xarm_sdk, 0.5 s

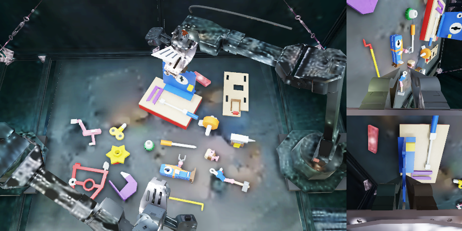R 254 -55 159, 8 10 -99, -89 46 -2, 5. L -112 -8 124, 66 -35 -66, 65 -17 74, 14. Camera -313 -21 961, 45 -1 -89, -1 -100 1
right.set_servo_cartesian([253.9, -55.1, 159.4, -178.6, 7.1, -117.5])
right.set_gripper_position(73)
left.set_servo_cartesian([-111.6, -7.7, 124.3, 131.9, 6.6, 67.9])
left.set_gripper_position(217)

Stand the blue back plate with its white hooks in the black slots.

right.set_servo_cartesian([249.5, -57.8, 163.9, -178.7, 5.7, -117.6])
right.set_gripper_position(0)
left.set_servo_cartesian([-111.5, -7.7, 124.3, 131.9, 6.7, 68.1])
left.set_gripper_position(219)
